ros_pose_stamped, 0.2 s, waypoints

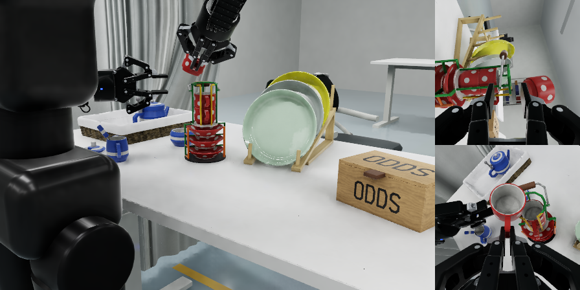R 366 7 237, 27 70 -66, 68 -62 -39, 9. L 366 120 185, 85 -53 -1, -4 -9 100, 35. Camera -315 -654 304, 73 64 -26, 66 -75 0
right_pose: {position: {x: 0.3655, y: 0.0074, z: 0.2372}, orientation: {x: -0.860, y: -0.299, z: -0.265, w: 0.317}}
right_gripper: {position: 0.0085}
left_pose: {position: {x: 0.3657, y: 0.1196, z: 0.1850}, orientation: {x: 0.638, y: 0.314, z: 0.371, w: 0.598}}
left_gripper: {position: 0.0353}

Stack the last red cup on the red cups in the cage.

right_pose: {position: {x: 0.3857, y: 0.0057, z: 0.2416}, orientation: {x: -0.858, y: -0.364, z: -0.297, w: 0.207}}
right_gripper: {position: 0.0000}
left_pose: {position: {x: 0.4095, y: 0.1118, z: 0.1820}, orientation: {x: 0.646, y: 0.284, z: 0.396, w: 0.588}}
left_gripper: {position: 0.0340}
